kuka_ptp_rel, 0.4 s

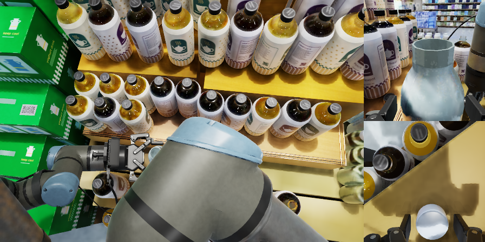R joints -29 -155 -139 23 89 -84, 275 -92 16, 0 0 -100, 58 82 0, 59. L joints -62 -137 -143 -32 24 135, 387 83 220, 17 -95 -28, -98 -18 0, 87. Camera 272 -45 966, 31 11 -95, 14 -99 -7

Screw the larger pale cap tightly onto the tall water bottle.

R: PTP_REL {A1 0.03, A2 0.67, A3 -0.35, A4 -0.20, A5 0.00, A6 0.05}
R: GRIP(0.5)
L: PTP_REL {A1 -0.06, A2 0.02, A3 0.01, A4 0.25, A5 0.03, A6 -0.19}
L: GRIP(22.1)
